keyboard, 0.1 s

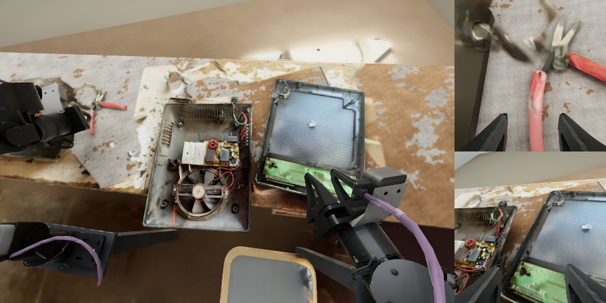R 152 342 78, -23 32 92, 96 21 17, 48. L -487 467 306, -19 75 64, 96 0 29, 38. Camera 513, -6 93 37, 100 7 0

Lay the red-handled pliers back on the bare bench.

L> r5 s1 z7
